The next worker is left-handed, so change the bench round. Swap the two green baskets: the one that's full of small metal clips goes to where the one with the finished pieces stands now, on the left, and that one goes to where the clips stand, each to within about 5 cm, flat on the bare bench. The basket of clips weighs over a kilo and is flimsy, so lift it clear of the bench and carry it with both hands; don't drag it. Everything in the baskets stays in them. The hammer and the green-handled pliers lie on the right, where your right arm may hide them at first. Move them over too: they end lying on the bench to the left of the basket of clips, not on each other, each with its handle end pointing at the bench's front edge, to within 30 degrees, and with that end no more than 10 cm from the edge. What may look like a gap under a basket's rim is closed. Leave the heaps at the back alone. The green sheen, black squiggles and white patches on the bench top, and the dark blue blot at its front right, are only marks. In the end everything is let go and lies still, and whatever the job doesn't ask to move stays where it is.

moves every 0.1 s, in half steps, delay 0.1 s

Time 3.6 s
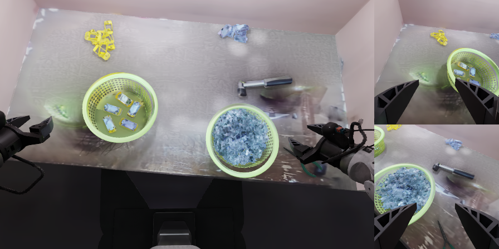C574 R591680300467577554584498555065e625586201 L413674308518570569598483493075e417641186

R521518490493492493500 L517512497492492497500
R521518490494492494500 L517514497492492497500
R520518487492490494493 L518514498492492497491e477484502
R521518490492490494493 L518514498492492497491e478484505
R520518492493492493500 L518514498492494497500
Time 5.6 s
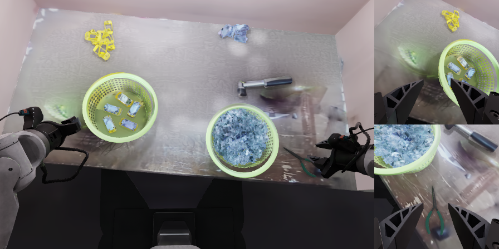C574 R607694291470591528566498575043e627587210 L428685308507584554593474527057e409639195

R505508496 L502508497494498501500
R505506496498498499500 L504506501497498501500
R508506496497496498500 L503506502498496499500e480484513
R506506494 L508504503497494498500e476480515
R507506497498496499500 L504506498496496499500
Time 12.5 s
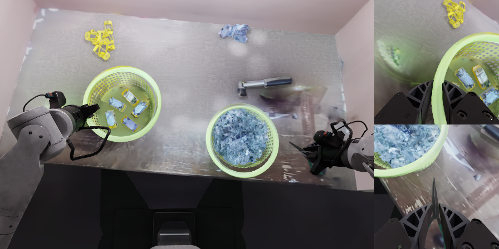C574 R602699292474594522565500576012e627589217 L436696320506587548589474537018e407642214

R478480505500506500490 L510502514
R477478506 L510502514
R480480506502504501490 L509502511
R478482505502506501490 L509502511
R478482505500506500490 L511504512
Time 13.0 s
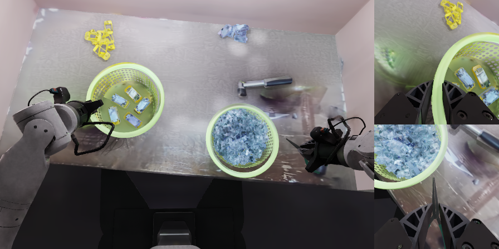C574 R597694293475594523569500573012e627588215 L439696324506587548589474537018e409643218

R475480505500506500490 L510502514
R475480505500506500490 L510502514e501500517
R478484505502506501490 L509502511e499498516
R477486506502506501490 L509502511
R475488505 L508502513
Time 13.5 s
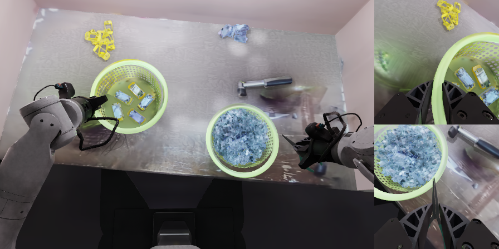C574 R592690294476594525572500569012e627588215 L441696327506587548589474537018e410644221

R471486507500504500490 L510502514
R470486506500506500490 L510502514
R471488505500504500490 L511502512
R471492505500504500490 L511502512
R470494506502506501490 L511502512
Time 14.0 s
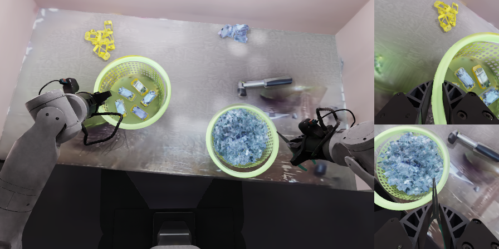C574 R586687296479594526576500564012e627589216 L444696330506587548589474537018e412645225

R468494505 L511502512
R467494502499504502490 L511502512
R471494505500504500490 L509502511
R469498504500504500490 L508502513
R466500504499504502490 L510502514
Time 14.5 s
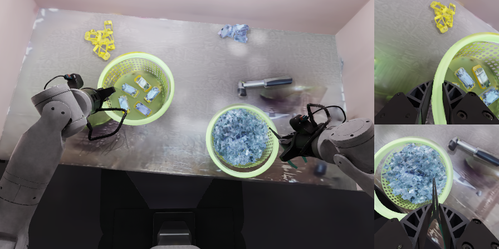C574 R580686297479594528580500561012e627589219 L446696333506587548589474537018e414646228

R466500504499504502490 L511502512
R469500504500504500490 L511502512
R470502502498504499490 L509502511
R469502504498504499490 L511502512
R468500505500504500490 L511502512
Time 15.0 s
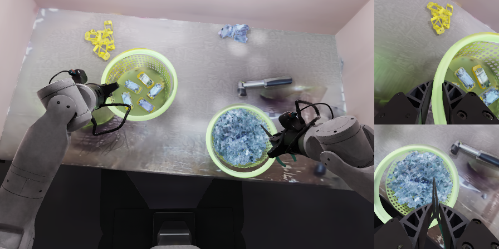C574 R573686299481594528583500556012e627590224 L448696336506587548589474537018e416647231

R467500502500504500490 L511502512
R467500502500504500490 L510502514
R467502502 L511502512
R467502502499502502490 L511502512
R467502502499506502490 L511502512
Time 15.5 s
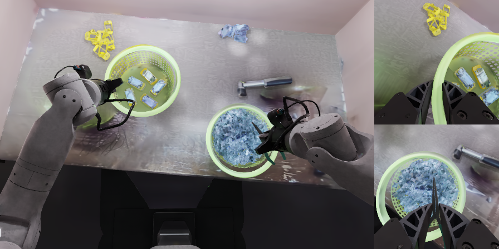C574 R566685300483594529585500552012e626591230 L451696340506587548589474537018e418647235

R467500502 L511502512e502496516
R467500502500504500490 L511502512e503496517
R471500505 L508500513
R469502504500504500490 L510500514
R469500504 L511502512
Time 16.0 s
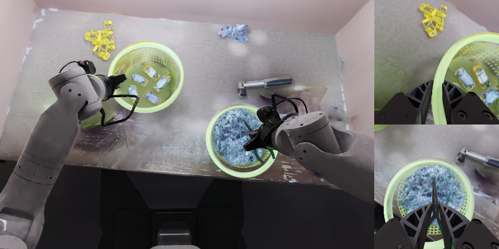C574 R558685302485594530588499547012e624593238 L453696343506587548589474537018e420647239

R466500501499504502490 L511502512
R466500504 L511502512
R470502502500504500490 L511502512
R472502503 L511502512
R467502502500504500490 L511502512
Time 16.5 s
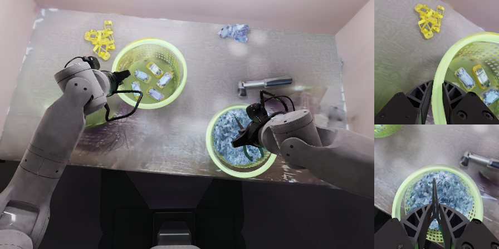C574 R552685303486594531590500543012e622594244 L456696346506587548589474537018e422647242

R468500505500506500490 L511500512
R469500504499504502490 L513500513
R472500503499504502490 L511502512
R472502503500504500490 L511502512
R469502504500504500490 L511502512
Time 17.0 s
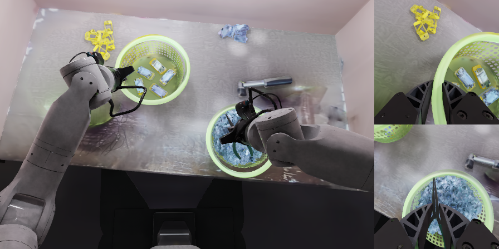C574 R545685304487594532592500538012e619596251 L458696349506588548589474537018e425646245

R469502504500506500490 L513500513
R468502505 L513500513
R472502503500504500490 L511502512
R472500503500506500490 L511502512
R472502503 L511502512
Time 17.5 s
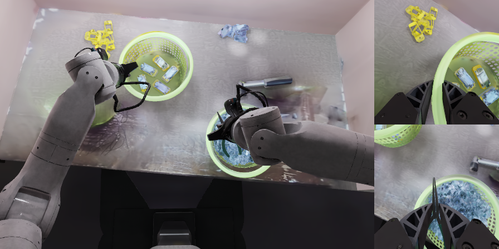C574 R537685306489594533595500533012e613598259 L460696353505588548589474537018e427646248

R469502504498504499490 L513500513
R469502504498506499490 L512500515
R469500504500504500490 L510500514
R472504503500504500490 L511500512
R472506503499506502490 L513502513
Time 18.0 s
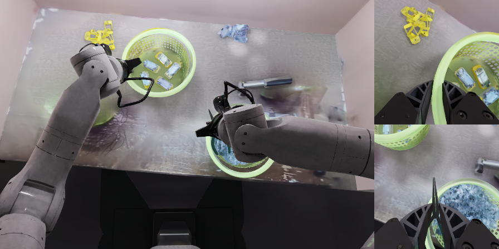C574 R530686307491594533596500528012e608600266 L463696356506588548589474537018e430645251

R469506504499506502490 L515502514
R471506505500506500490 L513500513
R473506501 L511500512
R473508501498504499490 L511500512
R473512501498506499490 L513502513
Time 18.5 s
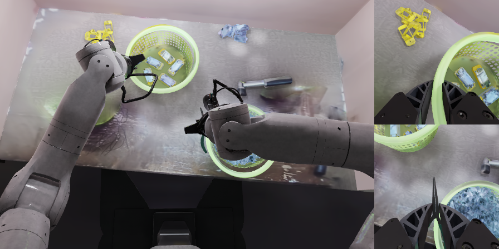C574 R524687309492594533597500524012e603602270 L465696359506588548589474537018e432644254

R472514503500506500490 L513500513
R473516501500506500490 L513500513
R476512501 L511500512
R476516501500504500490 L511502512
R477518502500508500490 L513502513
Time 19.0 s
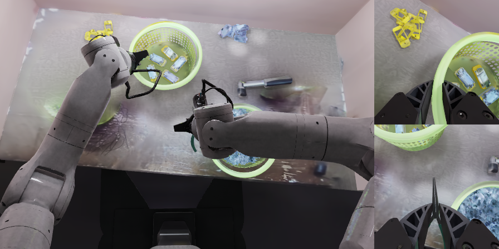C574 R517690310494594534598500518012e595606275 L468696362506588548589474537018e435643257

R477520502498506499490 L513500513
R477520502498506499490e470504516 L515500514
R480520501e473502516 L511500512
R481520500500504500490 L511500512
R483522501500506500490 L510500514
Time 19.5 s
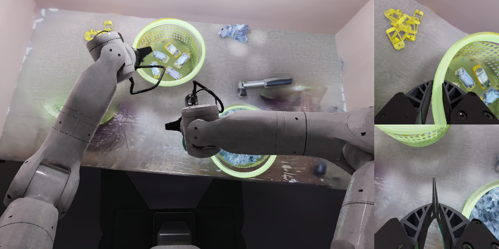C574 R512695311496594534599500512012e589608279 L470696366506588548589474537018e437641261

R481526500500504500490 L513500513
R481526500500504500490 L515500514
R484524499498504499490 L513502513
R484524499498504499490 L513502513
R484526499500506500490 L512502515
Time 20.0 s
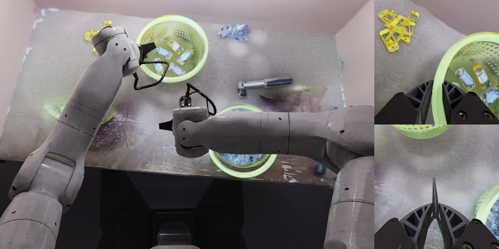C574 R508701312498594534600500507012e583612280 L473696369506588548589474537018e440639264

R485528497 L515502517
R485526497498504499490e476504508 L513502516
R487524498e476504508 L516504515
R487520501500502500490 L515506517
R490520501 L513506516
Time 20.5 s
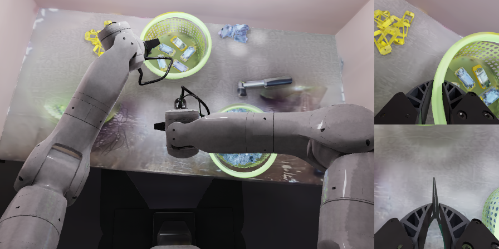C574 R505706313499594534600500503012e578614281 L475697373506588548589474537018e443637267

R491516496 L511504512
R492516497500502500490 L509508508
R492516497 L509510508
R495516497 L507512507
R495512497 L507508507
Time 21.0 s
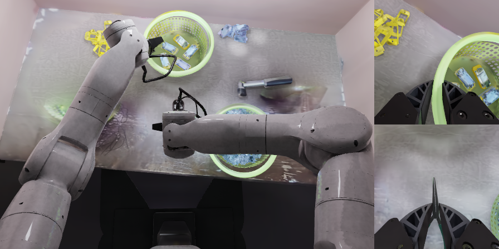C574 R504710313499594535600500502012e576617281 L477699375506588548589474537018e446635270

R495512497 L505508503
R495512497500502500490 L503510502
R495512497 L503512502
R495510497 L502510501
R497510498 L503508499
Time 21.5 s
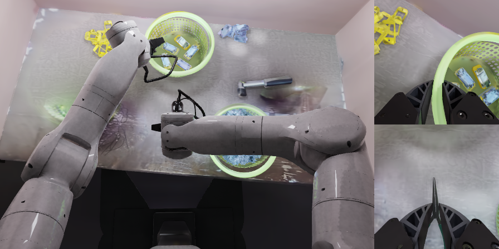C574 R503713313500594535600500501012e574618281 L478701376506588548589474537018e447634271

R497512498 L503510499
R498512496 L503512499
R496512495 L502512501
R498512496 L502510501
R498512496 L503510499
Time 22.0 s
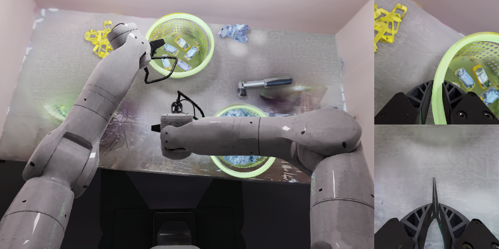C574 R503715313500594535600500501012e573619281 L478704376506588548589474537018e448634271

R498510496 L503510499
R498510496 L501510498
R498508496 L500506500
R498504496 L501504498
R497502498
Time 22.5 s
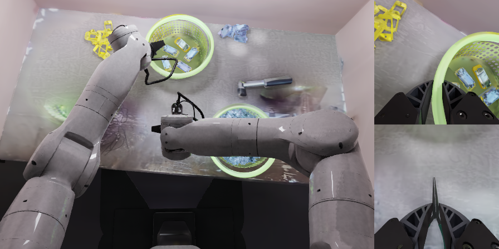C574 R503717313500594535600500501012e573620280 L478705376506588548589474537018e448634271

R497502498
hold
hold
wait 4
R500500500500502500524 L502500501500500500528
R500500500500502500524 L502500501500500500528
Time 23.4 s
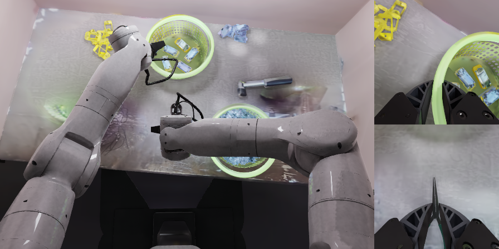C574 R503717313500594535600500501014e572620280 L479706376506588548589474537021e449634271

R501500498500500500518 L499500502500500500522
L496502499
hold
hold
hold
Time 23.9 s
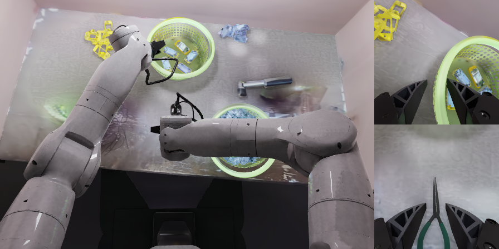C574 R502717313500594535600500501035e573620280 L479705376506587548589474537045e448634271

R505488503498498499500 L499490494497500501500
R507478504498496499500 L499482487496500499500
R507470507500494500500 L502476487495502497500
R513476509501490498500 L500482486495502497500
R518480512501488498500 L502482487495502497500
R521482512501488498500 L503484485495502497500
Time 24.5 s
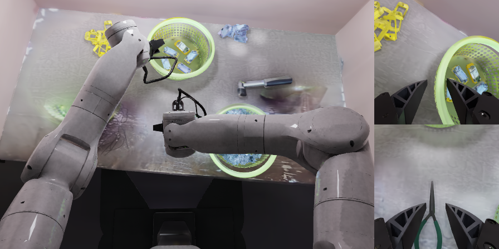C574 R505712314498594534600499508035e576616281 L478701373507590544589475537045e447635270

R523482513502488497500 L503482485495502497500
R517484511501490498500 L502486487
R518486512501488498500 L503488485497502498500
R522488514502486497500 L503490481494504498500
R526488515502484497500 L503488481494504498500
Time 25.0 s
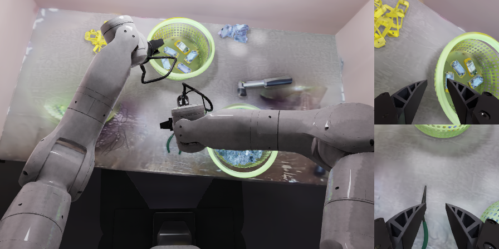C574 R510708317497594535598497518035e581612281 L479697370509591540590475537045e445636269

R524488514499484497500 L505488482496504499500
R523490513499488497500 L505490484497504498500
R520490513501488498500 L508494481495504497500
R523492513502484497500 L504496479496504499500
R526490515502484497500 L507496478496504499500
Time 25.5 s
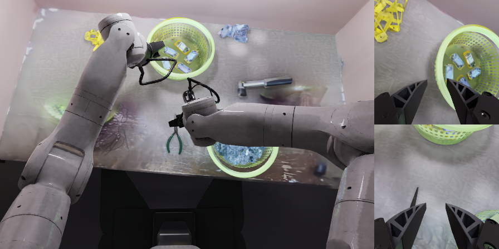C574 R515706320494594535595494531035e586607280 L480695365511593536591476534045e444637268

R524490514499486497500 L508496477494504498500e482498498
R523492513499488497500 L508496481e480494501
R523492513502486497500 L500496486499504502500
R524490514502486497500 L505498482497504501500
R526490515499486497500 L508502477494504501500
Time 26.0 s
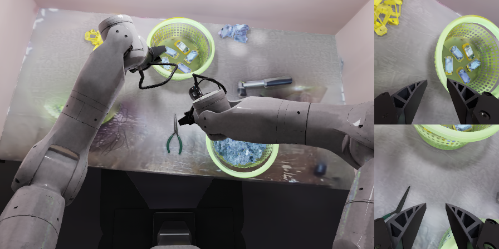C574 R521704323492593535590491543035e590603279 L481694360512594532592477533045e441637267

R526490515499484497500 L511502476494506501500
R524490514502488497500 L513500480496506499500e479492503
R524490514502488497500 L513502480e474492502
R524492511499484497500 L501498484499504502500
R526490515501486496500 L506500480497506501500
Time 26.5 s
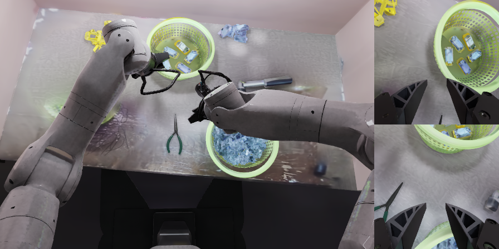C574 R527701326489594533582489557035e594599278 L484694354513595528593478530045e438637266

R528490516502486497500 L510502478497506501500
R523492513501488498500 L509504479e480494501
R526492512499488497500 L509504479497504501500e476490503
R526490515501486496500 L502500482498504503500
R529490517502486497500 L508498481499504502500
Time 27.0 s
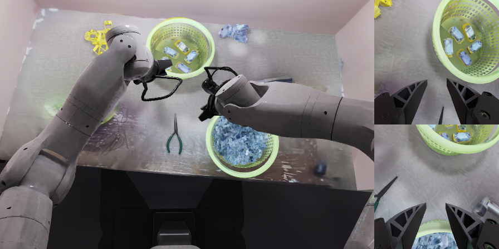C574 R532699329488594533574487566035e597595276 L486695349513596526594480527045e435636266

R526490515502486497500 L510502478498506499500
R526492512501488496500 L507504478e481492500
R524492514499488497500 L506504480499504502500e479488503
R528494516501486496500 L505500482
R531494515502486497500 L510498481499504502500
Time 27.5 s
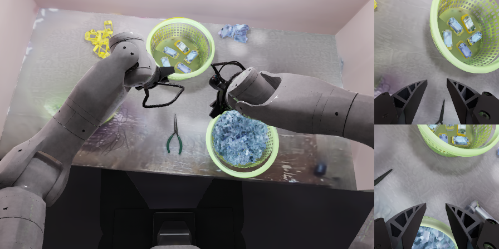C574 R538697333486594532564484575035e599591275 L488695344514596524595481524045e432636265

R529494514501486496500 L511502476
R526494515501488496500 L509502479499504502500e483490503
R523496515501488498500 L509504479e480486506
R524498514501486498500 L503500485502504504500
R531498515501486496500 L508500481502506501500
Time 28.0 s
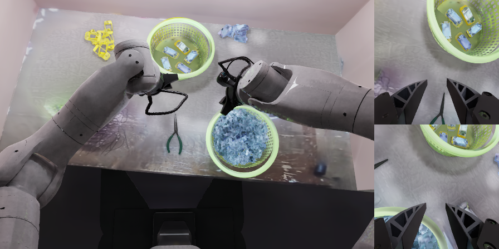C574 R544696336484594531553482583035e601588274 L490696339513596523596482521045e429635265

R529498517501486496500 L510502478
R524498514502488497500 L506504480501502503500
R523498513502486497505 L509504479501504503500e482486505
R524500514499486497505 L510502478e478482507
R529500517501486496500 L504498483503504502500
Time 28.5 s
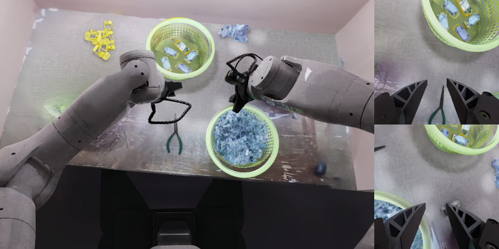C574 R551696339482594529540480589039e601585274 L492697333512596523597484518045e427634264

R527500518502484497500 L508500481503504502500
R522500514501486498500 L509502479
R524500514501488496500 L507502478502504501500e488488504
R523500515501486496500 L507502478e484484506
R525500517501484496500 L506500480502504504500
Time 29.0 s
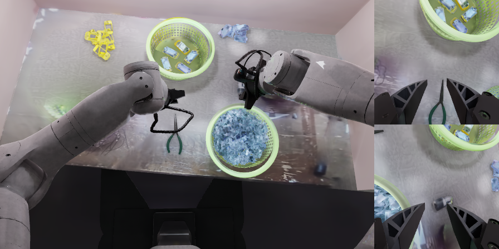C574 R557696342481594527529479593039e600583274 L494697329512596525598484515045e424633264

R528500516501486496500 L510500481503504502500
R524498514502488497500 L509502482502504501500
R523500515502486497500 L508504477502504501500e489488505
R524500514499486497500 L509502475503504502500e487486506
R528500516501486496500 L508500477503506502500
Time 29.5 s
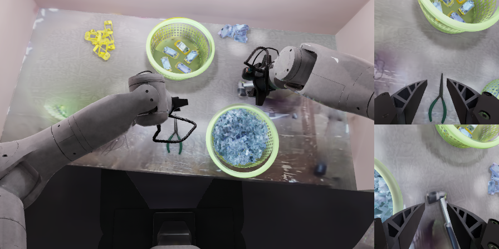C574 R563696346480595525515477596039e599583275 L496697324511596527598486512045e422632264

R526500515501486496500 L509500479503504502500
R523502513501486496500 L508502477503504502500
R521502512502488497500 L511504476
R518502509501490498500 L508504477502504501500e493488507
R514502507499492497500 L507502483e492482512
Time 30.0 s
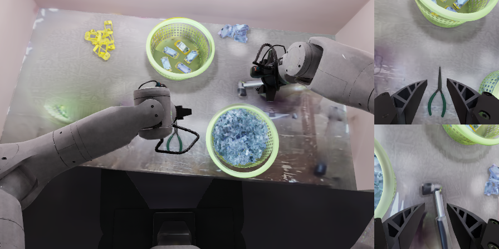C574 R569696349479595524502476597039e598583276 L499698317510595529599487508045e421631264

R514502507499492497500 L505498489503504502500
R512500508499492497500 L505498489
R514500507499492497500 L505500484503502502500
R508500506501494498500 L503502488
R511502505501494498500 L506502487e496486509
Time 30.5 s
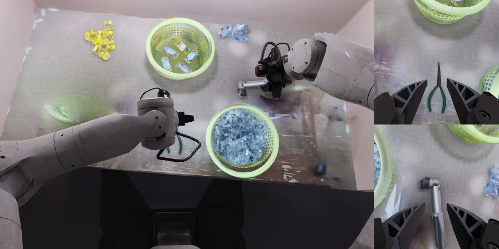C574 R572697351479595523495476597039e597584277 L499698315509594532599489505045e420629265

R508502506500494500500 L505502489501502498500e496482514
R511502505499496497500 L504498493
R507500504499496497500 L502498494502502501500
R507500504498494499500 L506498492
R508500506500494500500 L506500492502502501500
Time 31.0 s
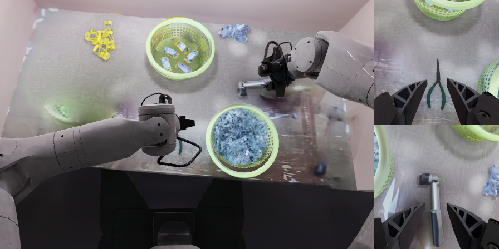C574 R574697352478595521490476597039e596584277 L500698312510594532599489504045e420627266

R510500507501494498500 L507500490e500486512
R509502504 L506500487502502501500e498484513
R508502503499496497500 L504496493
R508502503499494497500 L504498493
R507500504501494498500 L506500492503502499500
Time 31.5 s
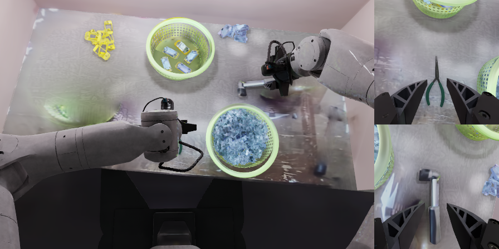C574 R576697353479595521486476596039e596585278 L501699310509594533599489503045e420626267

R508500506501494498500 L507500490
R505500503 L504502491e501488510
Le501488510
L499496502
hold
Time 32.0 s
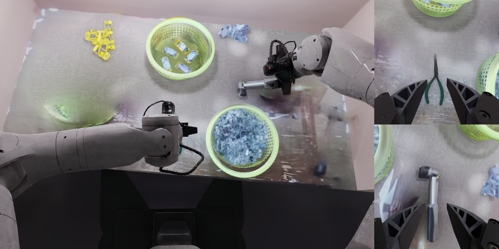C574 R577697354479595521483475595039e595586278 L502699309510593534599489502045e420625268

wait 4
R498506503 L502506504
R496512507 L503512507500502500500
R491520506499502502500 L504522508
R490524508 L504528508
R490526508 L504530508499502502500
